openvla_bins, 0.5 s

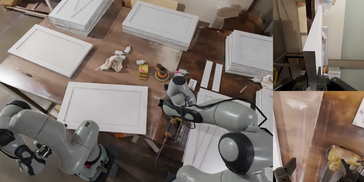R 221 123 1167, 2 51 86, 99 9 -7, 88. L -513 256 1213, 52 -72 46, 2 -52 -85, 17. Camera 1203, 0 -47 -88

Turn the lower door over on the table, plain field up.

125 138 126 118 123 124 255 128 131 133 132 128 129 1
